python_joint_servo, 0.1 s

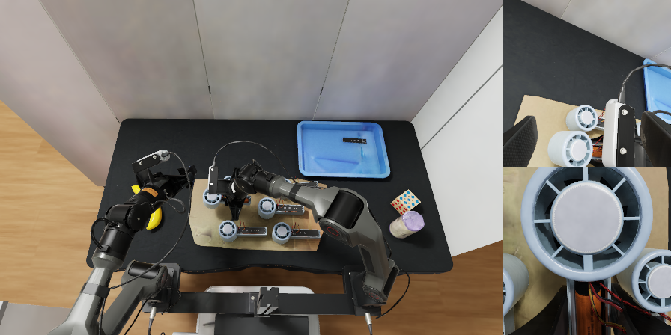R joints 57 122 -90 5 45 -37, 252 108 86, 10 30 -95, 100 -1 10, 26. L joints -10 45 -35 -19 32 -16, 249 229 273, 75 -30 -60, 7 -85 52, 78. Camera -110 30 1013, 46 1 -89, 2 -100 0
right.servo_j([0.989, 2.131, -1.568, 0.082, 0.786, -0.638])
right.gripper.move(0.026)
left.servo_j([-0.166, 0.782, -0.604, -0.332, 0.558, -0.282])
left.gripper.move(0.078)

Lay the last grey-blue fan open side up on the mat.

right.servo_j([0.985, 2.252, -1.647, 0.104, 0.876, -0.633])
right.gripper.move(0.000)
left.servo_j([-0.147, 0.763, -0.557, -0.077, 0.402, -0.352])
left.gripper.move(0.077)
